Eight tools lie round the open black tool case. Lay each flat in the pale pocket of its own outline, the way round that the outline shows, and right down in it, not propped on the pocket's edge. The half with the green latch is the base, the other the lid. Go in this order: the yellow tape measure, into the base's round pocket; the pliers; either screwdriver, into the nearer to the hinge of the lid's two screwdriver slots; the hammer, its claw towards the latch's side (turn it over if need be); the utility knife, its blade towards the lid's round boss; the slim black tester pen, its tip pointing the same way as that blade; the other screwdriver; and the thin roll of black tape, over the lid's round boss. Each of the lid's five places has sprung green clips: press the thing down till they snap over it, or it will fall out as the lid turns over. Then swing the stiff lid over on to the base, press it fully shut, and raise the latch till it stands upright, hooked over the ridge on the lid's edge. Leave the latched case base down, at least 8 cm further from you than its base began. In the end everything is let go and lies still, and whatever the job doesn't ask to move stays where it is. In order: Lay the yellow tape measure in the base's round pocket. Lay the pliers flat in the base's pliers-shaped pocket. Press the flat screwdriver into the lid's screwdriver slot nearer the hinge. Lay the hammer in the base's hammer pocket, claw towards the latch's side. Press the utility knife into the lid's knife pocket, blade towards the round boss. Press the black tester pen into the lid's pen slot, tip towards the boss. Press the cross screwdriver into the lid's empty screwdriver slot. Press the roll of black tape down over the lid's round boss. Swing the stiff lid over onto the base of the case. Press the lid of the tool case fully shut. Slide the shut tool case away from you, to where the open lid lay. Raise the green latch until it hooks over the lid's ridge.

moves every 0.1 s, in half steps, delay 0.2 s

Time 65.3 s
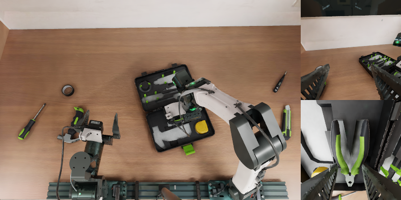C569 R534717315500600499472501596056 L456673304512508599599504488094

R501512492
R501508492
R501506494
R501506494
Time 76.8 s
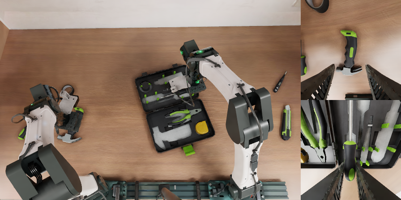C569 R538708340500600501470499596027 L416706303496599512598506482071

R494500503 L490506497
R494498503 L492506497
R496498504 L494504499
R496498504 L496502500
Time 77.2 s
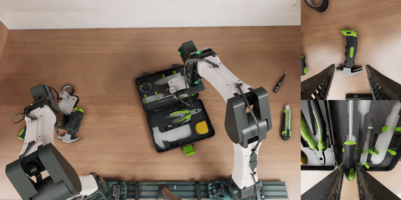C569 R538709340500600501470499595027 L416706303496599511598506481071

R496498504
R496498502
R496498502
hold
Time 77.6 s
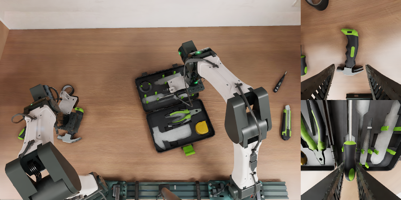C569 R537709340500600501470499596027 L415707303495599510598507481071

hold
hold
R496498502 L496516500496500498500
R494498501 L492532499493498495500
R492500501 L492552497487498492494
